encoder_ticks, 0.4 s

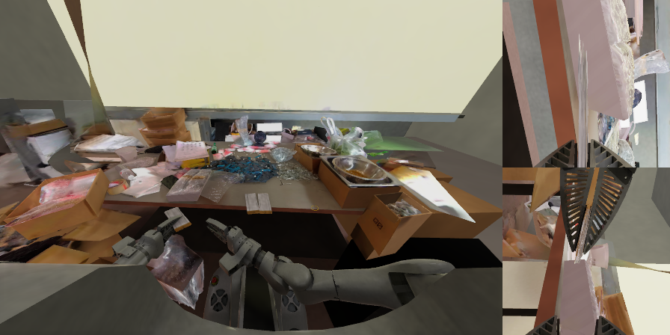R joints -58 -36 -91 -98 -52 -20 -27, 166 201 41, 56 83 1, 0 0 100, 27. L joints 126 13 -30 -109 -106 36 -8, 190 352 42, 95 -23 -19, 17 -10 98, 8. Base. Camera -236 23 564, 86 0 -51, 0 -100 0
1386,1638,1011,929,1460,1817,1738,27,3484,2200,1706,810,843,2453,1955,8,0,0,2048

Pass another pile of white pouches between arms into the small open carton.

1356,1576,1000,878,1477,1737,1695,28,3559,2181,1643,691,791,2429,2114,1,0,0,2048
